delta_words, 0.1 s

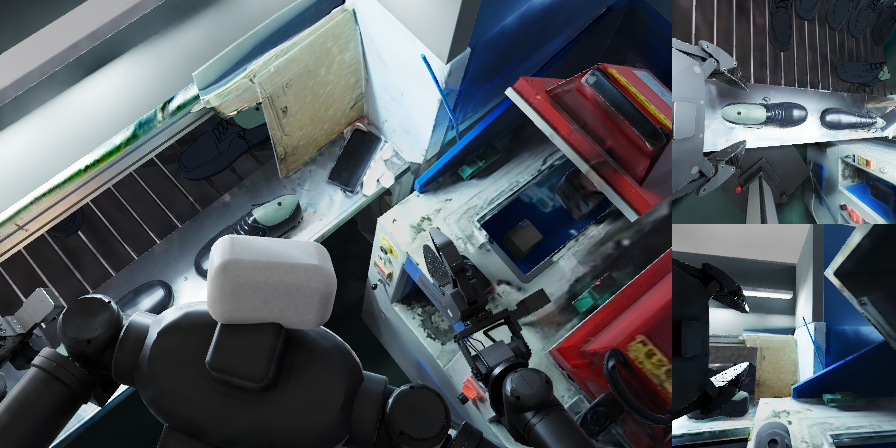R 160 1161 437, -45 -3 89, 1 100 4, 92. L -528 1376 298, 26 92 28, 65 5 -76, 92. Camera 1530, 0 93 37, 100 0 0

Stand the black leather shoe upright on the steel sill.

done
